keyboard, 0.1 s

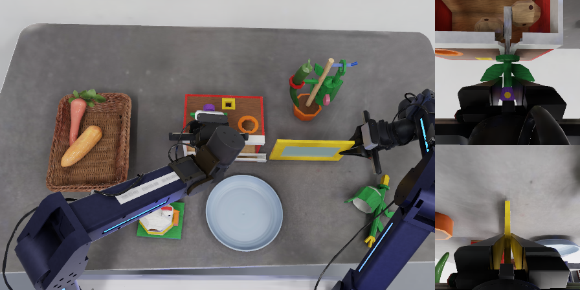R 366 796 364, -65 76 1, 0 1 -100, 8. L 7 693 398, -2 43 90, -100 0 -2, 13. Camera 865, 4 90 43, 100 -4 0

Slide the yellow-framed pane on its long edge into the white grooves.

R> x8 L> w3 x13
